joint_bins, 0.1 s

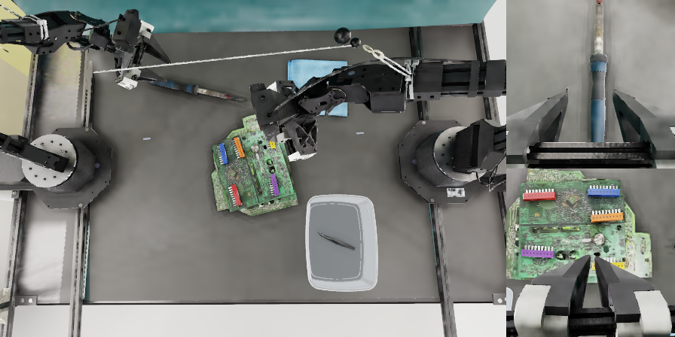R joints -11 -1 28 24 37 -43, 35 -39 155, -15 52 -84, 96 27 0, 0. L joints 70 5 45 -64 53 132, 232 214 75, -15 -73 -67, -97 23 -3, 43. Camera -158 -16 813, 19 2 -98, -1 -100 -2

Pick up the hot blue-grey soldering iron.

128 128 128 128 128 128 0 124 136 128 120 124 137 172
